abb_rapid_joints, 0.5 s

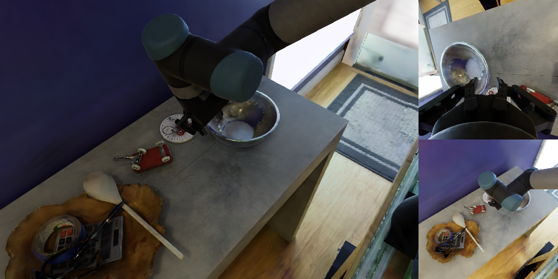R joints -178 -70 116 -132 -110 191, 497 70 114, -5 -35 -94, 12 93 -35, 45. Camera 161 483 662, 42 -51 -75, -77 -63 0
MoveAbsJ [-177.6,-70.5,116.5,-132.4,-110.0,190.6], vmax, fine, tool0;
g_MoveTo 44.7;

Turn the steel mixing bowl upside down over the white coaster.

MoveAbsJ [-179.4,-66.2,119.1,-139.6,-110.2,188.9], vmax, fine, tool0;
g_MoveTo 44.9;
